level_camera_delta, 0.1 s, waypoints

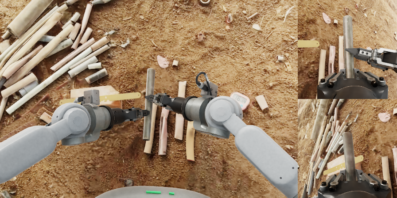R 4 1045 356, -64 67 38, 70 71 -7, 24. L -6 1045 309, 64 72 29, 76 -64 -9, 17. Camera 1239, 0 95 32, 100 0 0

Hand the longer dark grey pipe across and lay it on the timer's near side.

R501502499500500499476 L499499500500500500523
